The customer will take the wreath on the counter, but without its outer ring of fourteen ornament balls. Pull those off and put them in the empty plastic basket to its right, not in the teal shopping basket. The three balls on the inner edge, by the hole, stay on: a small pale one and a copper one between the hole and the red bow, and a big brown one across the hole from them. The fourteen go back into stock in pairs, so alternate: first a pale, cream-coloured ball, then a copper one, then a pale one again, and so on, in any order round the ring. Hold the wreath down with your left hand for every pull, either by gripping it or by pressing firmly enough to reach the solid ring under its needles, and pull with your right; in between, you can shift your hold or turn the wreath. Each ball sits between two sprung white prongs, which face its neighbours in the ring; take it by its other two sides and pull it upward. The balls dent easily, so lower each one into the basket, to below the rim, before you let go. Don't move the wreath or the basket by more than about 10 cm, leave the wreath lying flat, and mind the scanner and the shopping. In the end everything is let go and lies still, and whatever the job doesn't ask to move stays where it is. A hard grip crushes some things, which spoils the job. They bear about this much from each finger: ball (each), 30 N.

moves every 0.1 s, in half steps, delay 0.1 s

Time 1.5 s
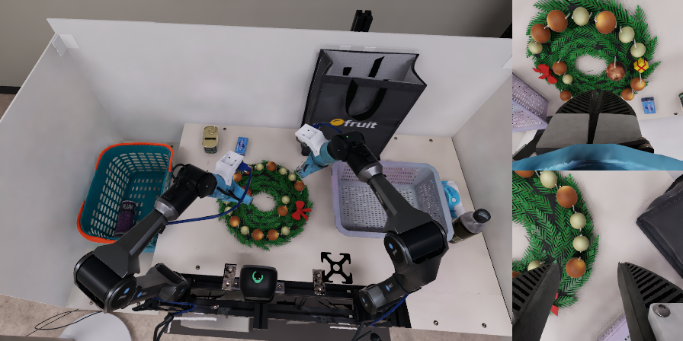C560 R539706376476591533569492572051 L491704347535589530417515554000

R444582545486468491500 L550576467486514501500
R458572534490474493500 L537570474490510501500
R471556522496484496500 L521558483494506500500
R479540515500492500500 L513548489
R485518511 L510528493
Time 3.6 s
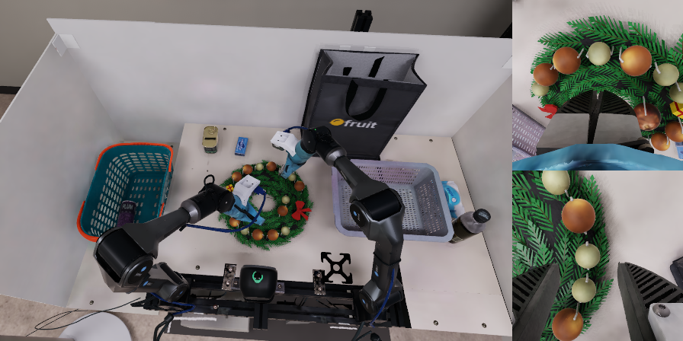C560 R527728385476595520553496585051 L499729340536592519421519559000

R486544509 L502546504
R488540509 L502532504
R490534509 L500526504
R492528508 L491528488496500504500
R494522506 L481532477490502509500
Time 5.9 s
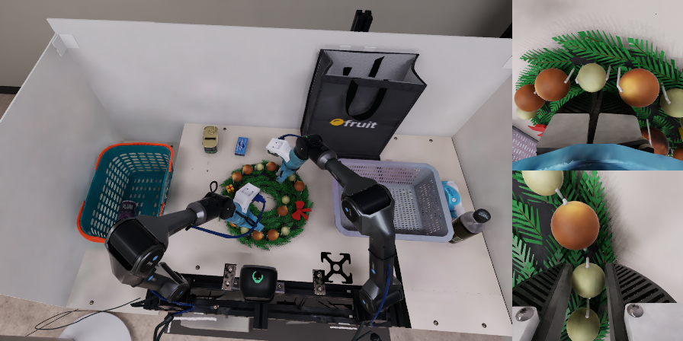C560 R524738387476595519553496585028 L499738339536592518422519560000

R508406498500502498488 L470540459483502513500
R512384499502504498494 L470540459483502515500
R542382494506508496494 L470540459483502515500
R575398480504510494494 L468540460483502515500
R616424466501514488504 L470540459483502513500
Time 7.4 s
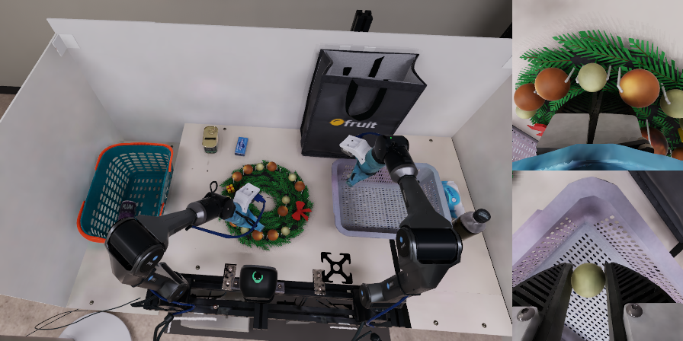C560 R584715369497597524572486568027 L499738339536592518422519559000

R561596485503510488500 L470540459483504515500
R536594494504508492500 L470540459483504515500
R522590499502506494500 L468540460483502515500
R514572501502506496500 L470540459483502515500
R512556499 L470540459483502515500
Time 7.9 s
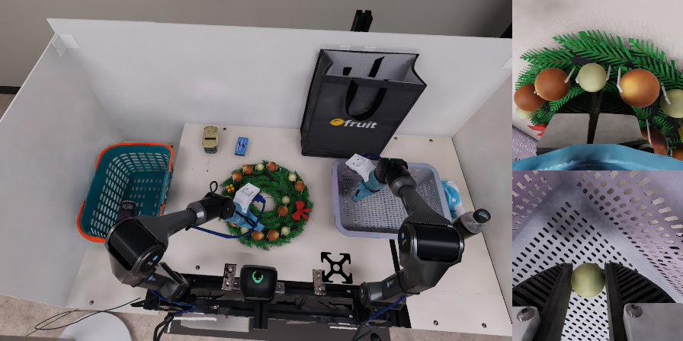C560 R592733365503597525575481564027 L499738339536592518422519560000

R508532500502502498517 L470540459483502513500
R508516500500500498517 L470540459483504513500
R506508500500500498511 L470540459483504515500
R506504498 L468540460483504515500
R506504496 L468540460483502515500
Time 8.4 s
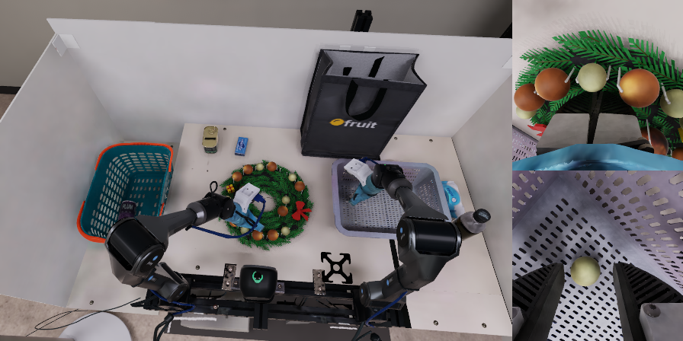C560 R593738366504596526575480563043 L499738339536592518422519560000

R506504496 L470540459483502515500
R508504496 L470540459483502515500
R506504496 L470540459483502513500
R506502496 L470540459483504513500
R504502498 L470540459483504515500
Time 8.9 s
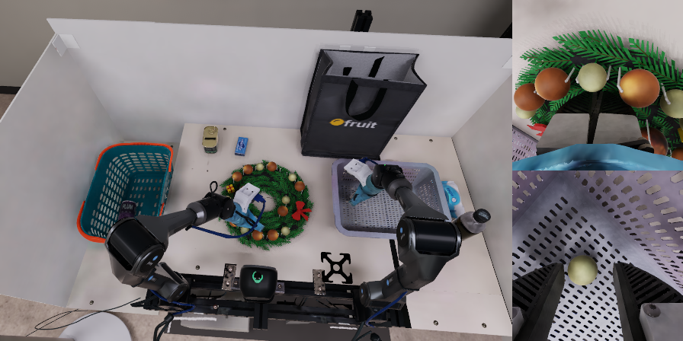C560 R593739366504597526575480563043 L499738339536592518422519559000

L468540460483504515500
L470540459483502515500
L470540459483502515500
R500478500500500500513 L468540460483502515500
R500456500500500500513 L470540459483502513500
R496414502500496502508 L470540459483504513500
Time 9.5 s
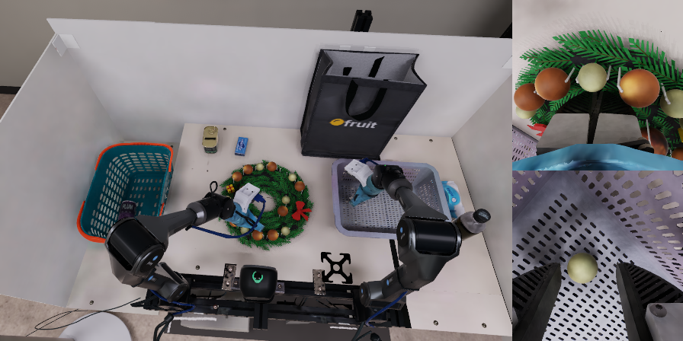C560 R593739365504597525575480563049 L499738339536591518422519559000

R492378506500492504500 L470540459483504515500
R469368512500486506500 L468540460483502515500
R443376513500484508500 L468540460483502515500
R403404519499480510500 L470540459483502515500
R367426525499476510500 L470540459483502513500
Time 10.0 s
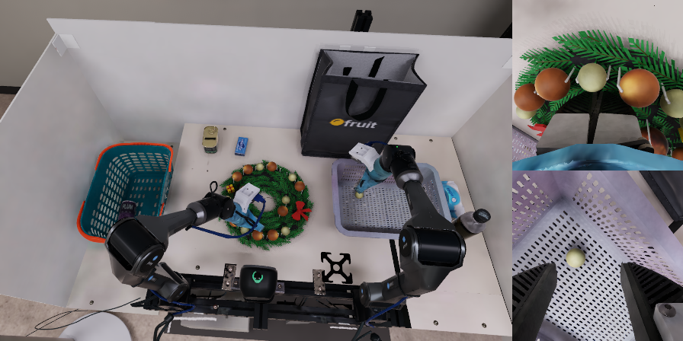C560 R592720368502597525573481566056 L499738339536591518422519560000

R345454532499476512500 L470540459483502513500
R336478535497476514500 L470540459483504515500
R336496535497476514500 L470540459483502515500
R336502535497476514500 L468540460483502515500
R336508537497476512500 L470540459483502515500
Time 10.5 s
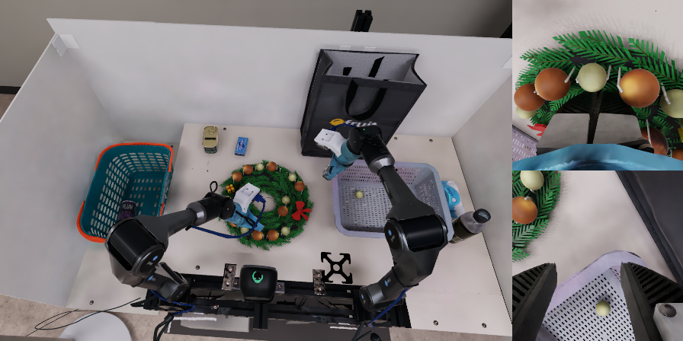C560 R560711376491597524560486579056 L499738339536591518422519559000

R336512539497476512500 L470540459483502513500
R340526538497476512500 L470540459483502513500
R344538536497478512500 L470540459483504515500
R366558533497480512500 L470540459483504515500
R385570530499482512500 L468540460483502515500
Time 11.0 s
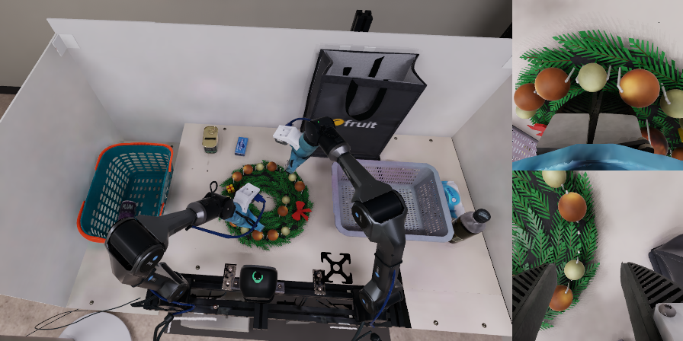C560 R529719386481596520548491588056 L499738339536591518422519559000

R419574526501488510500 L468540460483504515500
R443570525502490508500 L470540459483504515500
R461552520504494506500 L470540458483504515500
R469536516504494504500 L470540459483502515500
R476514509504496504500 L470540459483504515500
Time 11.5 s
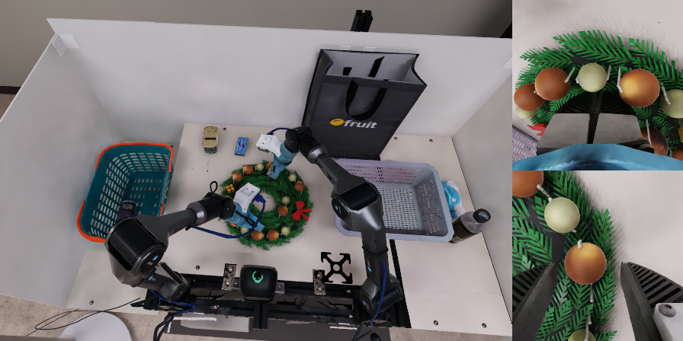C560 R517737390477596516543495590056 L499738339536591518422519559000

R480500501502496504500 L470540459483504513500
R482490499504496504500 L470540459483504515500
R482488499504496504500 L468540460483504515500
R482488497502496504500 L468540460483502515500
R484488495 L470540459483502515500
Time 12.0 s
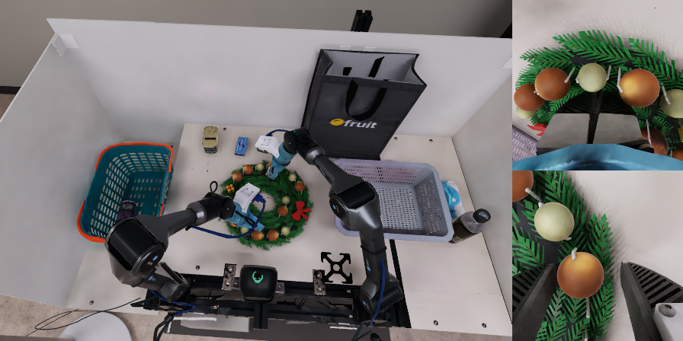C560 R516739391477596517543494590056 L499738339536591518422519559000

R488490497 L470540459483504515500
R492490498 L470540459483502513500
R496492500 L470540459483504513500
R498492502 L468540460483504515500
R498492502 L470540459483502515500
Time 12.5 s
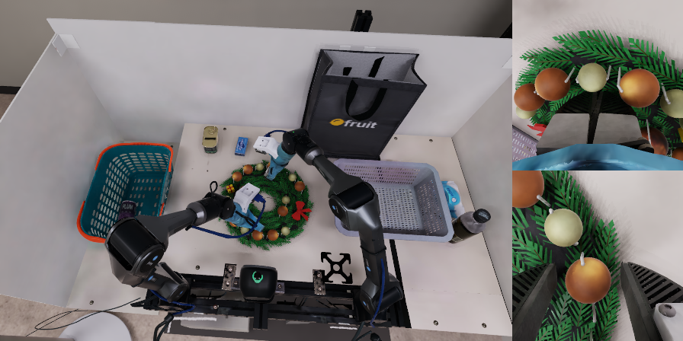C560 R515739390475595517542495591056 L499738339536591518422519560000

R500494500 L470540459483502515500
L468540460483502515500
L470540459483502513500
L470540459483502513500
L470540459483504515500
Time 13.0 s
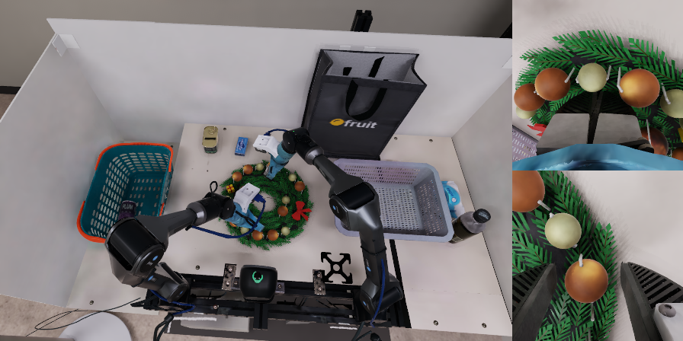C560 R514737391475595518542494591056 L499738339536591518422519559000

L470540459483502515500
L468540460483502515500
R502502498500500500494 L470540459483502515500
R502502496500500500494 L470540459483502513500
R500500496500500500488 L470540459483502513500
R500500498500500500488 L470540459483504515500
R500492500500500500488 L470540459483504515500
R500486500500500500488 L468540460483502515500
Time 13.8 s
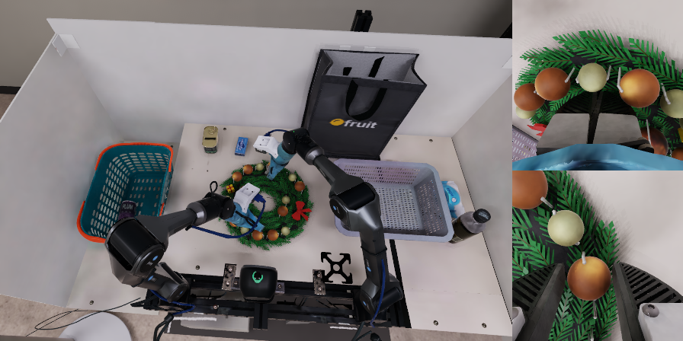C560 R515737390475595517542494591040 L499738339536591518422519559000

R500462500500500500488 L468540460483504515500
R498438500502500500488 L470540459483504515500
R502410502504504502488 L470540458483504515500
R508394506510508503494 L468540460483502515500
R540396500514514505494 L470540459483504515500
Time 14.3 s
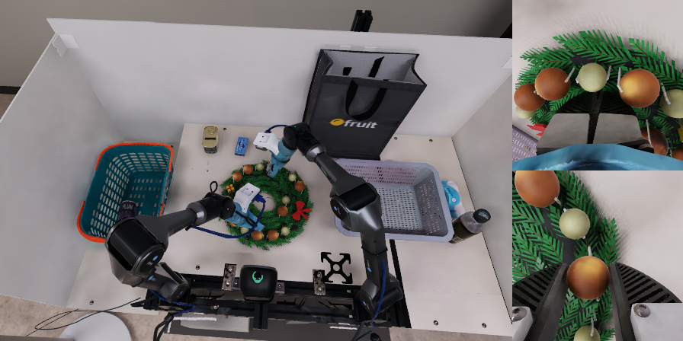C560 R515729389476596516541495591034 L499738339536591518422519559000

R575412488514516501494 L470540459483504513500
R617440474510522495504 L470540459483504515500
R647460474508528494500 L468540460483504515500
R661476472506530492500 L468540460483502515500
R665484471504530492500 L470540459483502515500
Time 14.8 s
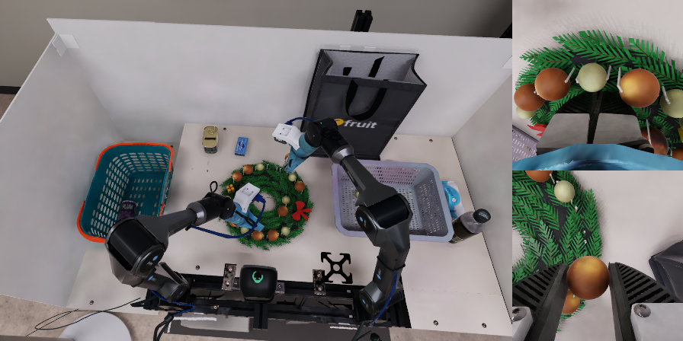C560 R532713383477594525551490585034 L499738339536591518422519560000

R665490469503530490500 L468540460483502515500
R663494468505530490500 L470540459483502513500
R663498468505530488500 L470540459483504513500
R662500466505528488500 L468540460483504515500
R662506466503528488500 L468540460483502515500
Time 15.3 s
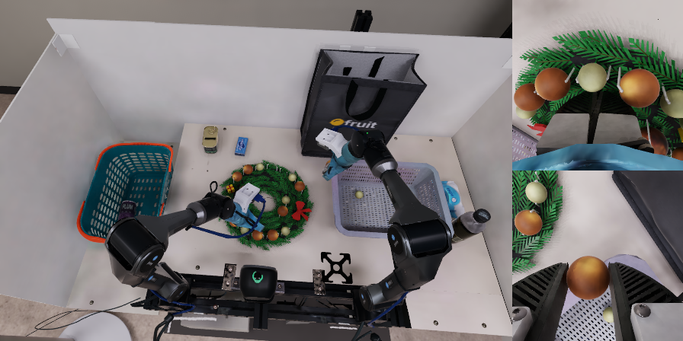C560 R561710375487595529566487574034 L499738339536591518422519559000

R662512464503528488500 L468540460483502515500
R648532466501524488500 L468540460483502515500
R635552471499522490500 L470540459483502513500
R601580481496518492500 L470540459483502513500
R573598486494518492500 L468540460483502515500
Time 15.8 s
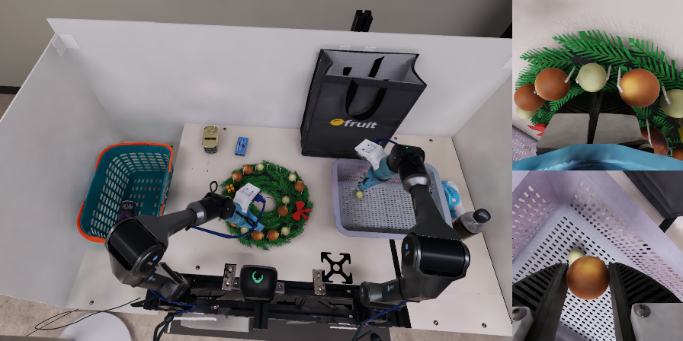C560 R594716366499596530579482559034 L499738339536591518422519560000

R542604496492514494500 L470540459483502515500
R524602501494510496500 L468540460483502515500
R514582503496508498500 L470540459483502513500
R512564505 L470540459483502513500
R510540505500502498517 L468540460483504515500
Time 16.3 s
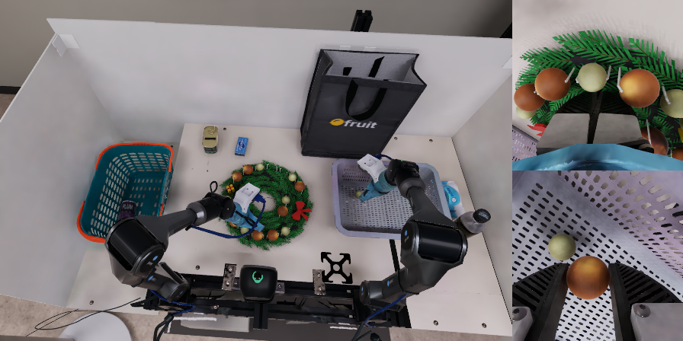C560 R600733364503597525582483555034 L499738339536591518422519560000

R510524503502502498517 L468540460483502515500
R508514502502502498512 L468540460483502515500
R508512502 L468540460483502515500
R508510502 L470540459483502513500
R508508500 L470540459483502513500
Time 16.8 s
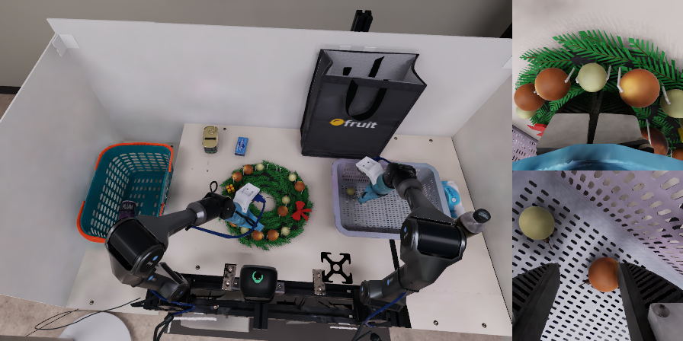C560 R600736365503597526582483555051 L499738339536591518422519560000

R508508500 L468540460483504515500
R506506500 L468540460483502515500
R504504500 L468540460483502515500
L468540460483502515500
L470540459483502513500
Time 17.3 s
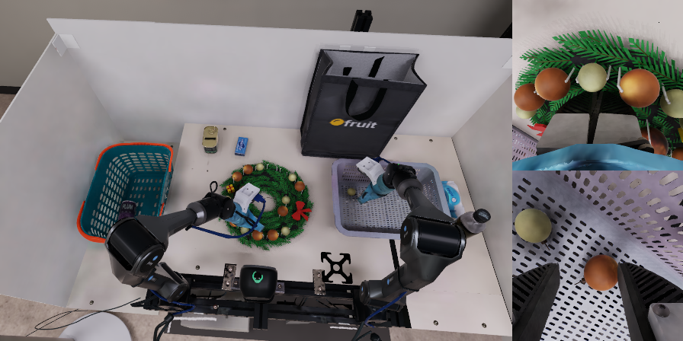C560 R601737365504596526582482554051 L499738339536591518422519559000

L470540459483502513500
L468540460483504515500
R500478498 L468540460483502515500
R500456498 L468540460483502515500
R496414500498498502500 L468540460483502515500
R492374504 L470540459483502513500
R464366510504496504500 L470540459483502513500
R438376507504494506500 L468540460483504515500
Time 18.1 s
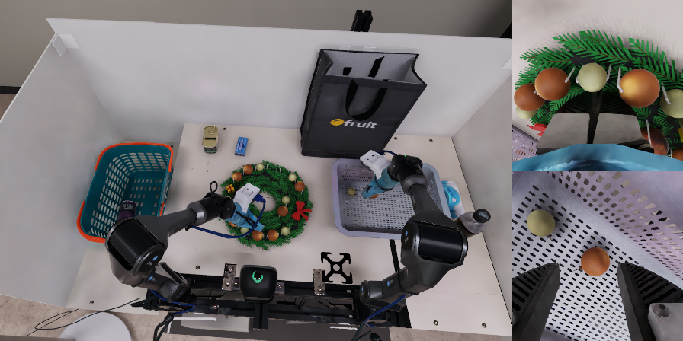C560 R601726365504597524582483554051 L499738339536591518422519559000

R394410507503492510500 L468540460483502515500
R360434509503492512500 L468540460483502515500
R338460512503492512500 L468540460483502515500
R331476515503492512500 L470540459483502515500
R333494519503492512500 L470540459483502513500
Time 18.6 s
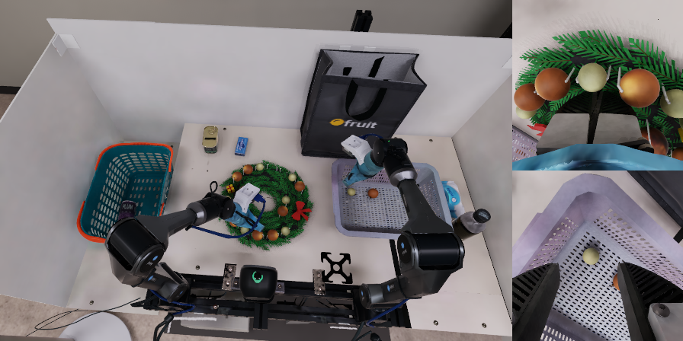C560 R577712368497597526580487558051 L499738339536591518422519559000

R335508523503494510500 L470540459483502513500
R341524528503494510500 L470540459483504515500
R344534536507494512500 L468540460483504515500
R370556543507494512500 L468540460483502515500
R392572546507494510500 L468540460483504515500
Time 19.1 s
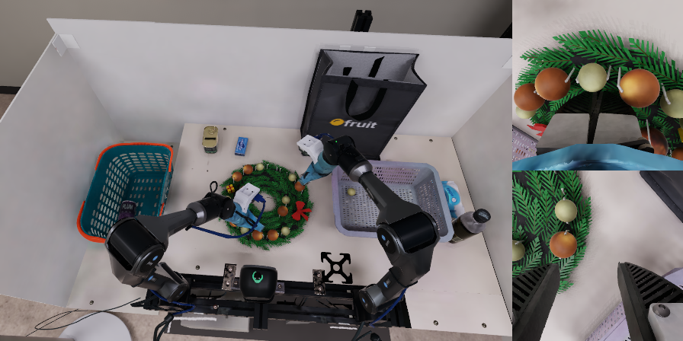C560 R548717371491597524578492562051 L499738339536591518422519559000

R428576544506496508500 L468540460483504515500
R454574540506498506500 L470540459483504515500
R470554534506498506500 L468540460483502515500
R479544523504498504500 L468540460483502515500
R485522513 L470540459483504515500
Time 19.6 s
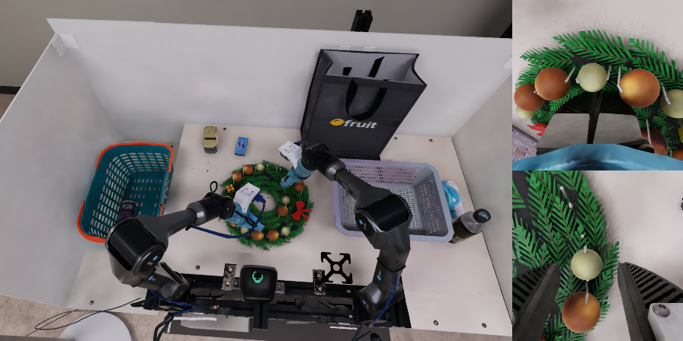C560 R535735379487596526577493563051 L499738339536591518422519559000

R488506507 L470540459483504515500
R490496503 L470540459483504515500
R490492501 L470540459483504515500
R490492501 L470540459483504513500
R490492501 L470540459483504513500
R492494500 L468540460483504515500
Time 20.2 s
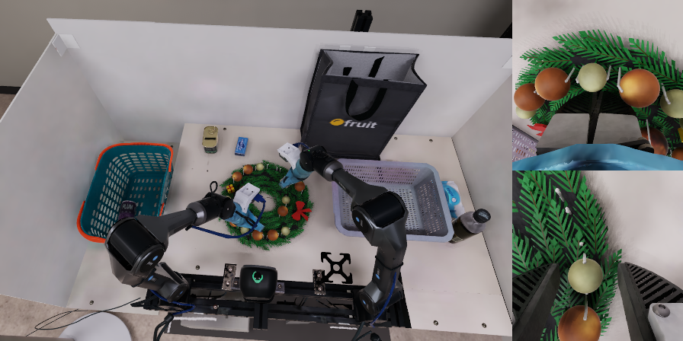C560 R534739380487596526577493563051 L499738339536591518422519560000

R494494500 L468540460483502515500
R494494500 L468540460483502515500
R496496500 L468540460483502515500
R498496500 L470540459483502513500
R500496500 L470540459483502513500
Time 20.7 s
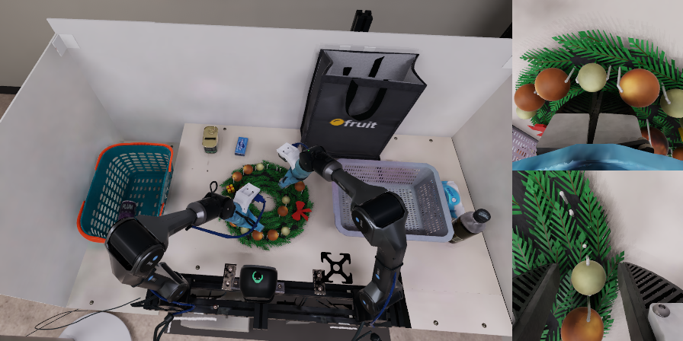C560 R533738380486596526577493563051 L499738339536591518422519560000

R500496502 L468540460483502515500
L468540460483502515500
L468540460483502515500
L470540459483502513500
R500498500500500500494 L470540459483502513500
R500498500500500500494 L468540460483502515500
R500498500500500500488 L468540460483502515500
R500498500500500500488 L468540460483502515500
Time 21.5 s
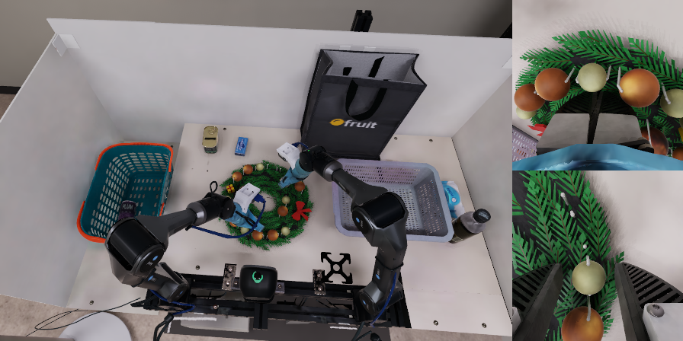C560 R533738380486595527577493564046 L499738339536591518422519560000

R500492500500500500488 L470540459483502513500
R500484500500500500488 L470540459483502513500
R500462500500500500488 L468540460483502515500
R500440500500500500488 L468540460483502515500
R506406502500504500488 L468540460483502515500
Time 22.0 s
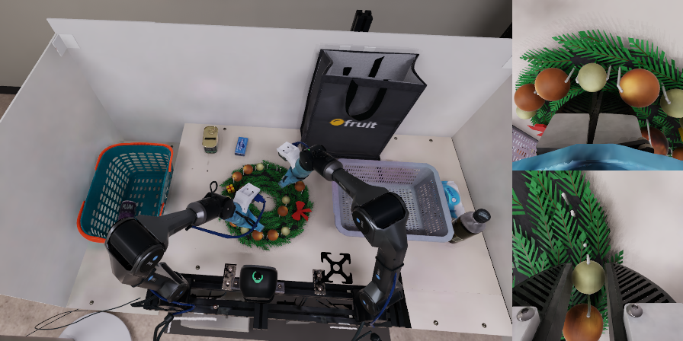C560 R533737380486596526577493564027 L499738339536591518422519560000

R510380501502506500494 L468540460483502513500
R540388498502510500494 L470540459483502513500
R573410486498512496494 L468540460483502515500
R617442478496516494504 L468540460483502515500
R645460476494518494500 L468540460483502515500
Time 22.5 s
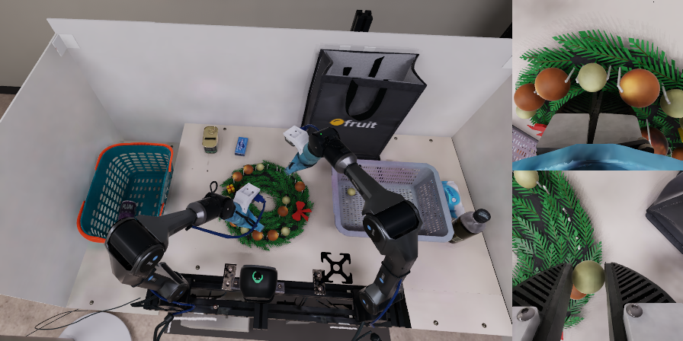C560 R538715380487595528579493561027 L499738339536591518422519560000

R659482472494518494500 L468540460483502515500
R665500467492518494500 L470540459483502513500
R662508466492518494500 L470540459483502513500
R660510466494518494500 L468540460483502515500
R658508466494518494500 L468540460483502515500
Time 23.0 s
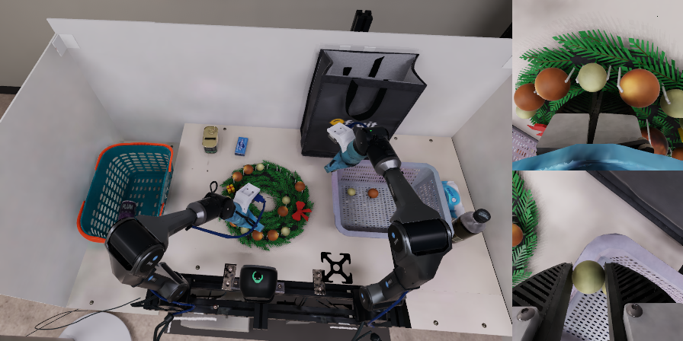C560 R571709376494596529586491550027 L499738339536591518422519560000

R656508466494518496500 L468540460483502515500
R656514466494516496500 L470540459483502515500
R654522464494516496500 L470540459483502513500
R636546465494514496500 L468540460483502513500
R621566472494514498500 L468540460483502515500
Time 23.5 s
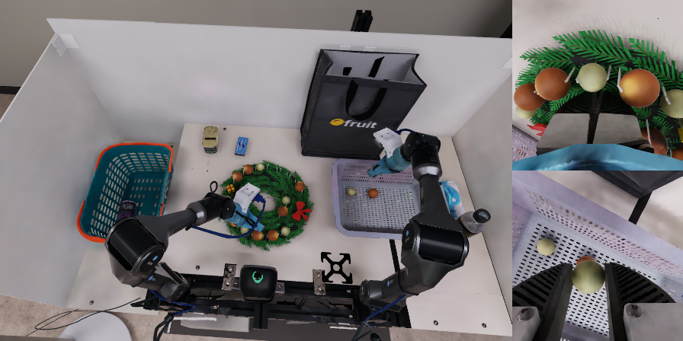C560 R604710370500596528592489538027 L499738339536591518422519560000

R585596482496512498500 L470540459483502515500
R560616489496512500500 L468540460483502515500
R532616492496510500500 L468540460483502515500
R514608497496506500500 L470540459483502515500
R508584498 L470540459483502515500
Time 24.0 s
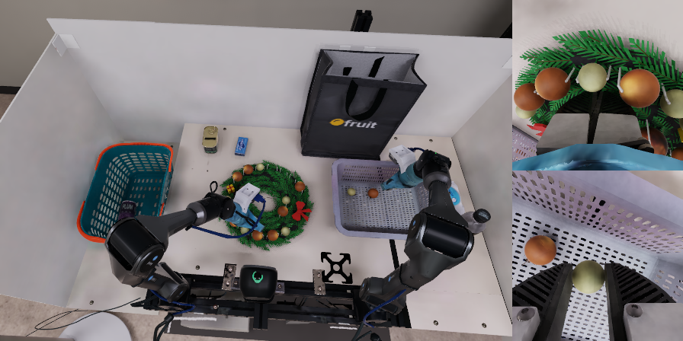C560 R618728367503597526594488532027 L499738339536591518422519559000

R506568498 L468540460483504515500
R502544498498502500517 L468540460483504515500
R502528496498502502517 L468540460483504515500
R500518496498502502511 L470540459483502515500
R500516494 L470540459483504515500
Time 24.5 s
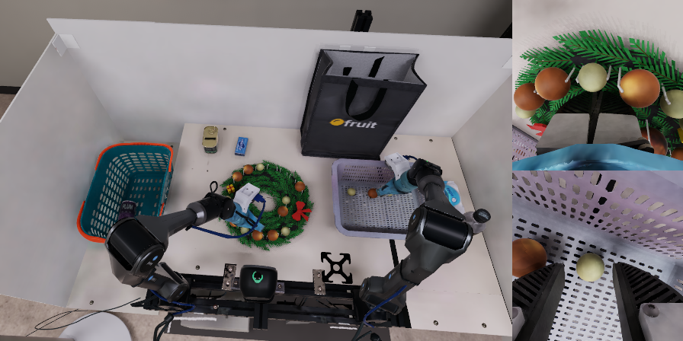C560 R618737367504596526594487531043 L499738339536591518422519559000

R500516494 L470540459483504515500
R500516492 L468540460483504515500
R500512494 L468540460483504515500
R502508496 L470540459483504515500
R502504498 L470540459483502515500
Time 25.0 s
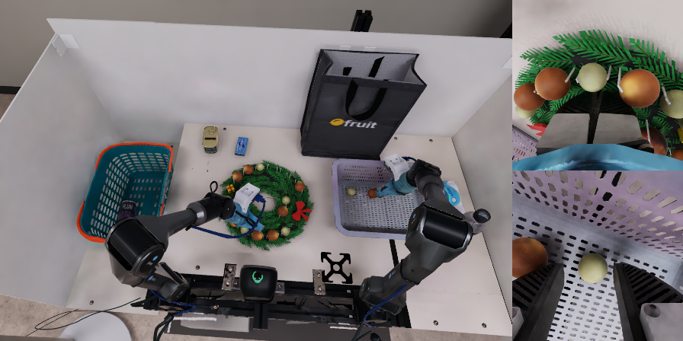C560 R618738367504597526594488531043 L499738339536591518422519559000

L468540460483502515500
L468540460483504515500
L470540459483504515500
R500478500500500500513 L470540459483504515500
R500454500500500500513 L468540460483504515500
R496412500500500500507 L468540460483504515500
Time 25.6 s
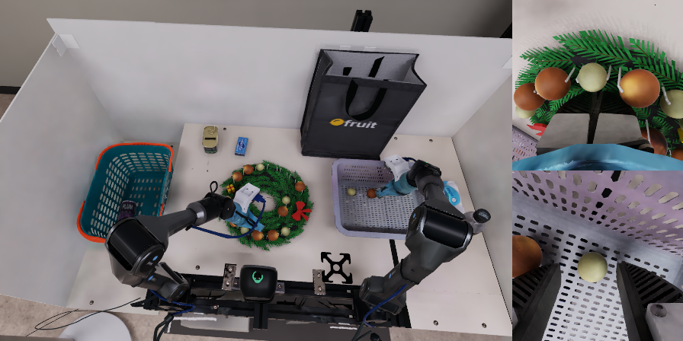C560 R618738366503597525595489530052 L499738339536591518422519559000

R494374502 L470540459483504515500
R466366500504498500500 L468540460483504515500
R440376495 L468540460483504515500
R395408489502496502500 L468540460483504515500
R365430487 L468540460483504515500
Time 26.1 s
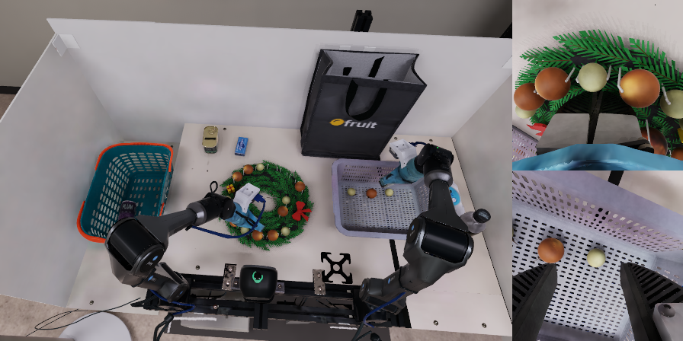C560 R612717367502596527595490530056 L499738339536591518422519559000

R345456486502498504500 L468540460483504515500
R339476482 L468540460483504515500
R339494480500500502500 L468540460483504515500
R339502482500500502500 L468540460483504515500
R341508486502500502500 L468540460483504515500
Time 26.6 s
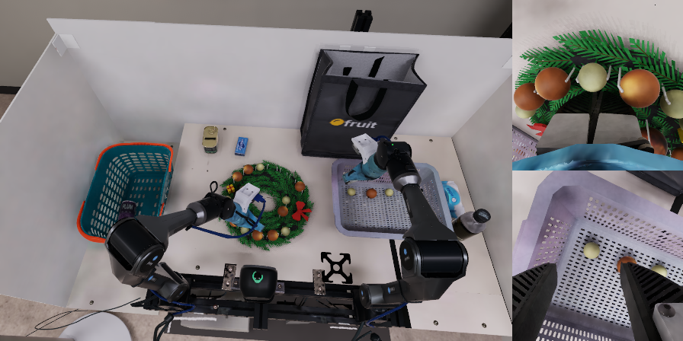C560 R580711365499596528594491533056 L499738339536591518422519559000

R343512492 L468540460483504515500
R350528502504500502500 L468540460483504515500
R354542512506500502500 L468540460483504515500
R383554526508500502500 L468540460483504515500
R410566533508500504500 L468540460483504515500
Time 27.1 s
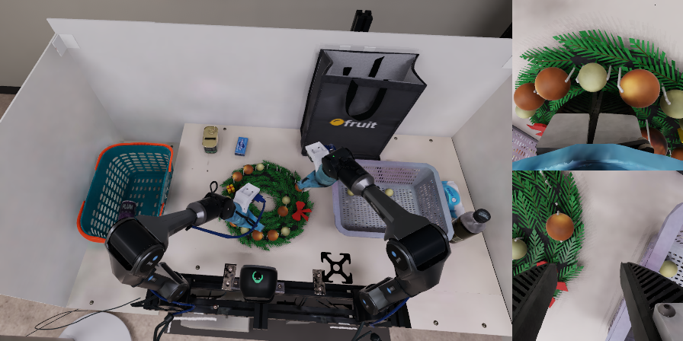C560 R551717363498596527594492534056 L499738339536591518422519559000

R448572539508500502500 L468540460483504515500
R474574541506500502500 L468540460483504515500
R490564531 L468540460483504515500
R495552524 L468540460483504515500
R501528516 L468540460483504515500
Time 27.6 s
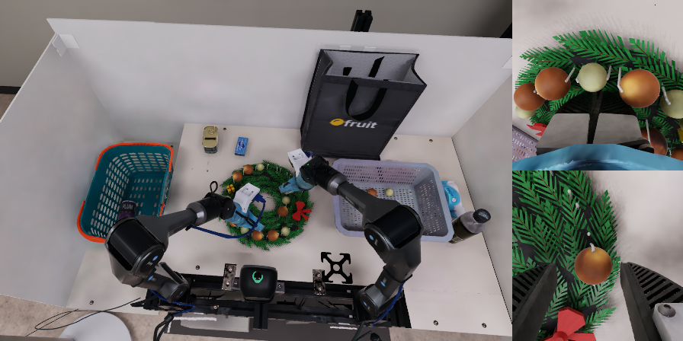C560 R538734369497596529594493534056 L499738339536591518422519559000

R503508512 L468540460483504515500
R504498508 L468540460483504515500
R504496506 L468540460483504515500
R502496504 L468540460483504515500
R502496504 L468540460483504515500
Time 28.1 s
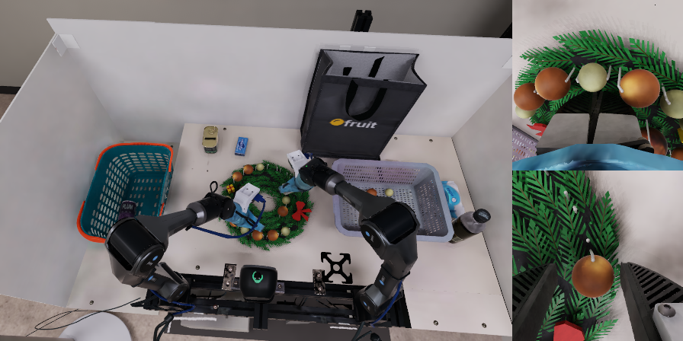C560 R538737370497595530594493534056 L499738339536591518422519559000

R502496504 L468540460483504515500
L468540460483504515500
L468540460483504515500
L468540460483504515500
R500498500502500500494 L468540460483504515500
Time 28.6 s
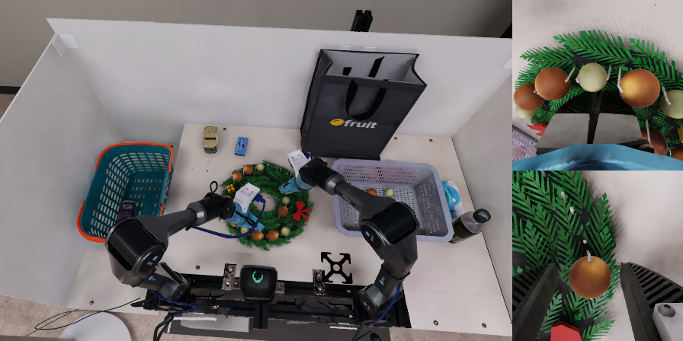C560 R539737370497595530594492534056 L499738339536591518422519559000

R500500500502500500494 L468540460483504515500
R500500500500500500488 L468540460483504515500
R500498498500500500488 L468540460483504515500
R500492498500500500488 L468540460483504515500
R500486498500500500488 L468540460483504515500
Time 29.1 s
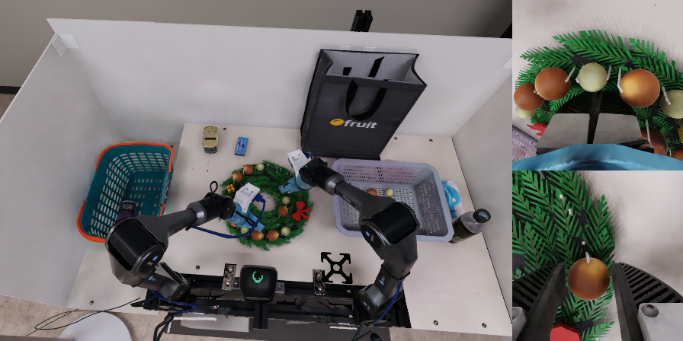C560 R539737371497595531594492534039 L499738339536591518422519559000

R500462498500500500488 L468540460483504515500
R502438498500500500488 L468540460483504515500
R504406500500506502488 L468540460483504515500
R506380500500510504494 L468540460483504515500
R532388498500516506494 L468540460483504515500
